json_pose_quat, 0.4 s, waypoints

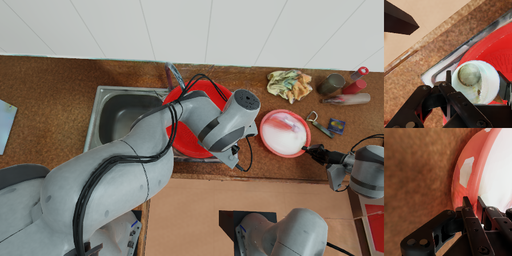R 370 -554 64, 48 52 -71, 49 51 71, 12. L 325 -102 207, -14 8 -99, 59 81 -2, 59. Camera 154 2 950, 32 0 -95, 4 -100 1
{"right": {"position": [0.370, -0.554, 0.064], "rotation": [0.140, 0.342, 0.858, 0.357], "gripper": 0.012}, "left": {"position": [0.325, -0.102, 0.207], "rotation": [0.080, -0.311, -0.947, -0.018], "gripper": 0.059}}

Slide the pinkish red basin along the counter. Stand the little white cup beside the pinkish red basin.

{"right": {"position": [0.369, -0.555, 0.065], "rotation": [0.140, 0.343, 0.858, 0.355], "gripper": 0.001}, "left": {"position": [0.349, -0.263, 0.179], "rotation": [0.087, -0.405, -0.909, -0.041], "gripper": 0.018}}
